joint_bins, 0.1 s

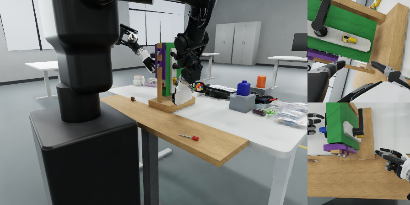R joints 68 -34 -25 88 52 -6 0, 385 -100 126, 35 93 -10, 27 -20 -94, 45, tips -3 103 205, -4 168 213, -13 120 143, -34 125 145, -52 130 146. L joints -65 38 -5 -68 -25 -7 33, 470 109 223, 16 -99 0, 49 8 -87, 34, tips 11 108 207, 12 162 212, 20 120 144, 41 126 145, 59 131 145. Camera -231 -769 348, 55 78 -30, 81 -58 -1

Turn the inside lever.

128 125 122 128 114 132 132 108 128 128 128 128 128 128 128 128 128 128 128 128 128 128 128 123 128 138 128 121 126 123 96 128 128 128 128 128 128 128 128 128 128 128 128 128 128 128
